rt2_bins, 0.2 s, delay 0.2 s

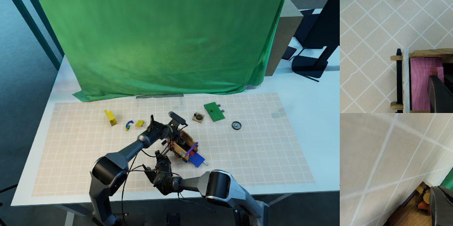R 293 72 40, 79 0 -61, 55 43 71, 0. L 372 6 118, 36 -35 -86, -68 -73 1, 6. Camera -112 33 1027, 56 0 -83, -2 -100 -2

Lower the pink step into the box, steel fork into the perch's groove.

0 128 128 128 128 128 128 255 128 128 127 128 128 128 255
